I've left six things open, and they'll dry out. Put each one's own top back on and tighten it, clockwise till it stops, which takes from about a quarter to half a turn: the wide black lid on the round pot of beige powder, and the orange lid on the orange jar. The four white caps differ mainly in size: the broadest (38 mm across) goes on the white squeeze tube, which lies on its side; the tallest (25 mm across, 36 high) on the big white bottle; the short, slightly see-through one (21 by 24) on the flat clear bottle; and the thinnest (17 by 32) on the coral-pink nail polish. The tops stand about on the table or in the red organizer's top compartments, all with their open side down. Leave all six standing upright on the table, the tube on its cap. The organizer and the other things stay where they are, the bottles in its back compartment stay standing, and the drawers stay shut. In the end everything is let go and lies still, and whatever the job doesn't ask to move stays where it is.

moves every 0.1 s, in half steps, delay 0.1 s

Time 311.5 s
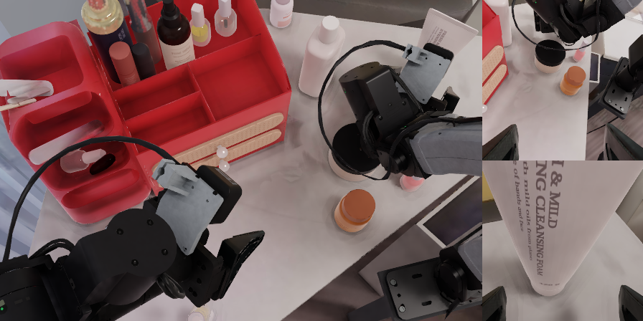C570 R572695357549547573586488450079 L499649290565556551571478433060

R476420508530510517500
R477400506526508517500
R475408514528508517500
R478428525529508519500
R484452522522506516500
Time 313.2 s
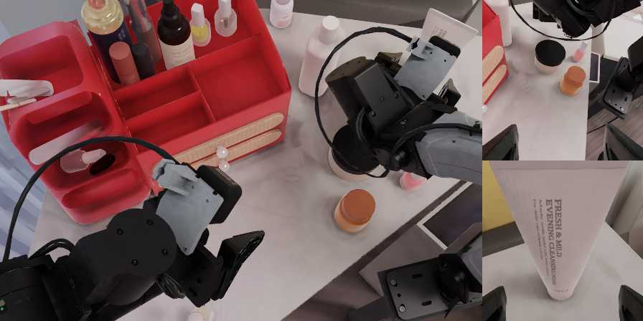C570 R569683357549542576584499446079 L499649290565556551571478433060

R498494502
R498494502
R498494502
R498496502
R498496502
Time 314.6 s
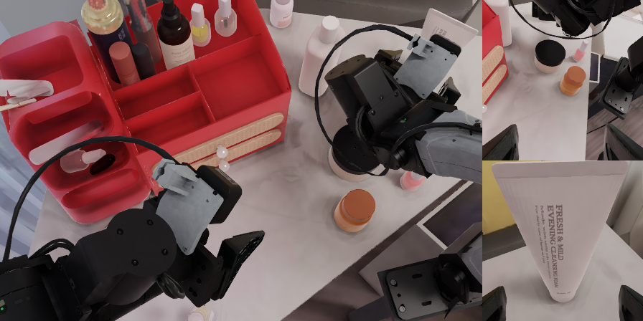C570 R568682357550541576584501445079 L499650289564558550571478433060

L451460457497514530500
L455432456502518523500
L453440457503518521500
L456450462503518519500
L463456467504516515500
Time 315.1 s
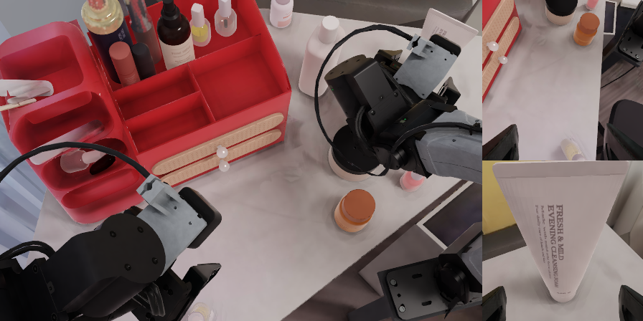C570 R568682357550541576584501445079 L486649281549577540571491430060

L481460479505512505500
L485466483506510503500
L479472482505510505500
L476472484505510507500
L482468487506508503500
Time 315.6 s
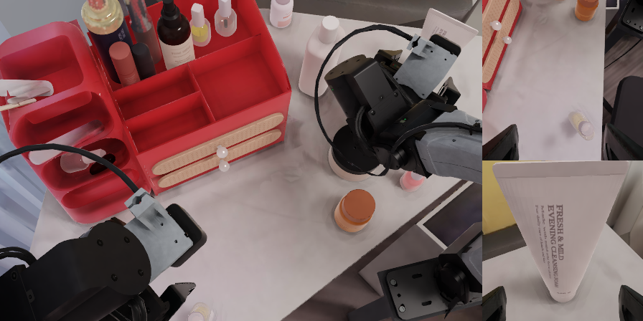C570 R568682357550541576584501445079 L481648276543583536567496426060

L484468489506508501500
L484470489506508501500
L484472489506508503500
L484472489506508503500
L489472492506506499500
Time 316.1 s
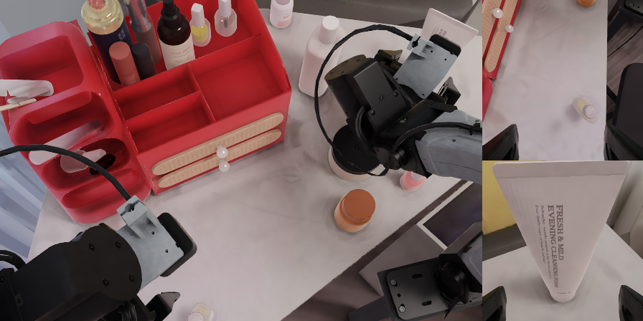C570 R568682357550541576584501445079 L477647274540585533565499424060

L495474495507504497500
L496476497507504497500
L496476499507502497500
L496476499507502497500
L496476499507502497500
L496476501507502497500
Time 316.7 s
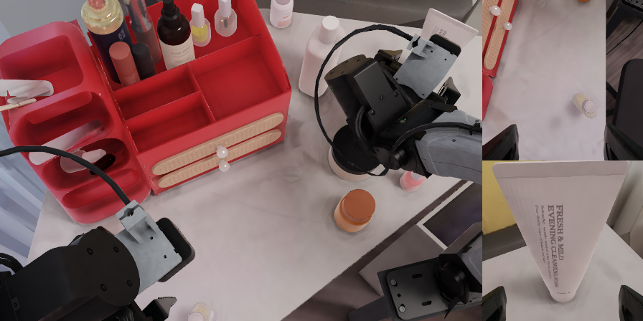C570 R568682357550541576584501445079 L477647273539586533564500423060

L496476501507502495500
L496476501507502497500
L494476501507502497500
L496476501507502497500
L496476501507502497500
L496476501507502495500
L496476501507502497500
L496476501507502497500
L496476501507502497500
L496476501507502497500
L496478501507502497500
L496482501505502497500
L496490501
L496490501
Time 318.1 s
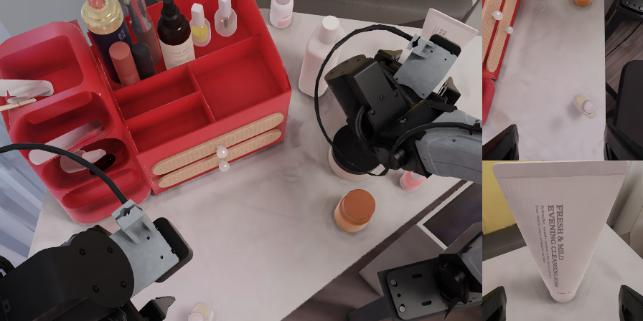C570 R568682357550541576584501445079 L477645273540585533563501422060

L496490501
L496490499
L498492500
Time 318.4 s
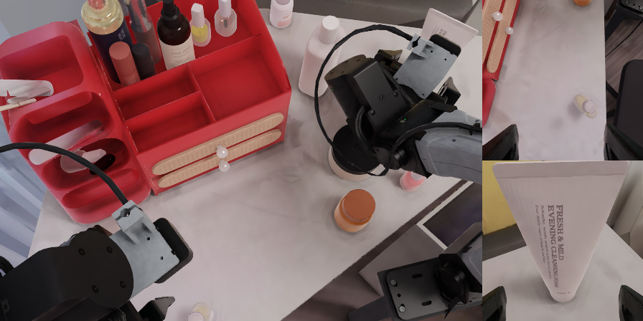C570 R568682357550541576584501445079 L477645273540585533563501422060

done
